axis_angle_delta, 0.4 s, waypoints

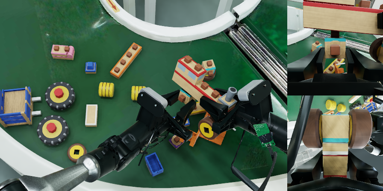R 409 -50 227, 47 81 -35, -74 58 34, 31. L 422 -3 167, 80 -57 -19, -54 -82 20, 31. Camera 10 22 1019, 42 9 -90, 20 -98 0

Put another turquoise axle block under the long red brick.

right position: 0.6 -0.9 -0.6; rotation: -0.48 0.17 -0.86 1.8; gripper: 0.0
left position: -0.7 0.3 1.6; rotation: -0.24 -0.94 0.26 1.1; gripper: 0.0
